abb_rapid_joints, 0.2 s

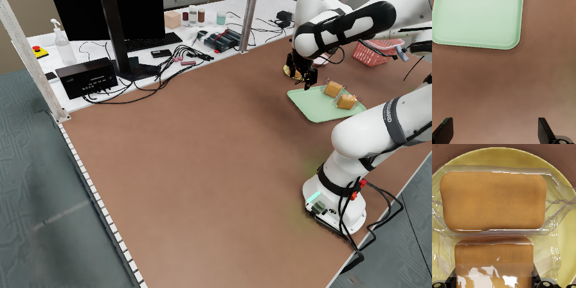R joints -107 -72 122 -73 59 113 91, 592 -86 31, 0 -3 -100, -98 -21 1, 69. L joints -16 -28 -3 -155 -24 127 100, 338 351 253, -7 -30 -95, -97 25 0, 89. Camera -44 1165 767, 47 -48 -75, -63 -77 10
T_ROB_R: MoveAbsJ [-107.3,-72.0,121.7,-72.6,58.9,113.2,90.9], vmax, fine, tool0;
T_ROB_R: g_MoveTo 69.1;
T_ROB_L: MoveAbsJ [-16.5,-27.7,-3.0,-154.6,-23.5,126.6,99.9], vmax, fine, tool0;
T_ROB_L: g_MoveTo 88.8;

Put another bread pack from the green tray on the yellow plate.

T_ROB_R: MoveAbsJ [-106.8,-72.2,121.3,-73.1,59.0,113.4,90.9], vmax, fine, tool0;
T_ROB_R: g_MoveTo 69.4;
